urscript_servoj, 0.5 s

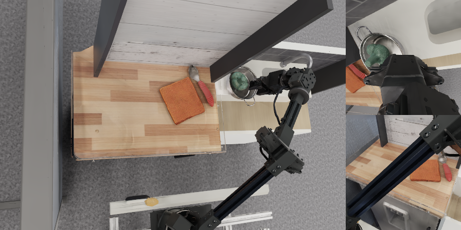R joints -42 53 -41 17 85 -28, 367 -279 30, 9 27 -96, -30 -91 -28, 28. Camera 146 251 716, 18 -34 -92, -5 -94 34
servoj([-0.7296, 0.9334, -0.7171, 0.2906, 1.4889, -0.4899])
rq_move(115)

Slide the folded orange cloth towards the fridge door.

servoj([-0.7124, 0.7852, -0.6042, 0.2509, 1.5076, -0.5040])
rq_move(113)
